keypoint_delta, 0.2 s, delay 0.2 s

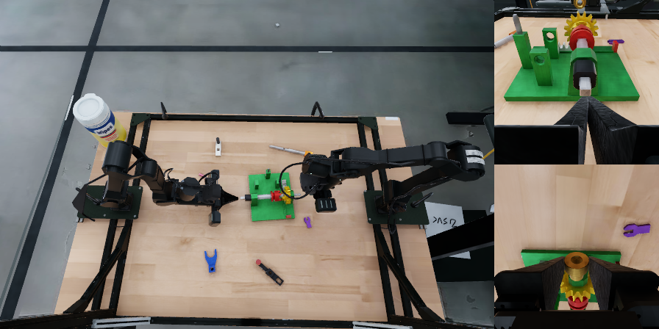R 218 929 320, -26 97 2, 7 4 -100, 26. L -44 968 300, 94 34 6, 6 0 -100, 0. Camera 1021, 0 91 41, 100 0 0

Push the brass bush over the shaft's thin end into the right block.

R495522499505502487503501513 L505500501499500500499500500
